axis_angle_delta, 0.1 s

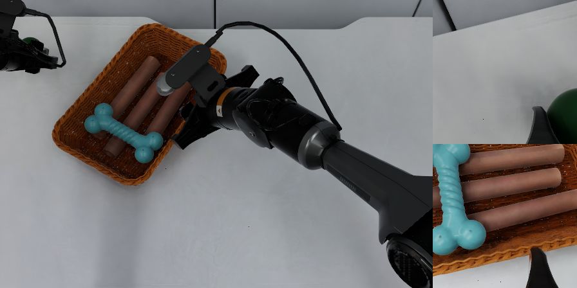R 469 65 142, 52 40 -76, 71 -70 12, 37. L 629 366 59, 60 -17 -78, -27 -96 0, 44. Camera -7 38 931, 46 0 -89, -1 -100 0

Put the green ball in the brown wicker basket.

right position: -0.5 -5.2 1.1; rotation: 0.09 0.34 -0.94 5.9; gripper: 3.8
left position: -0.8 -5.1 3.2; rotation: -0.02 0.20 -0.98 6.4; gripper: 3.9
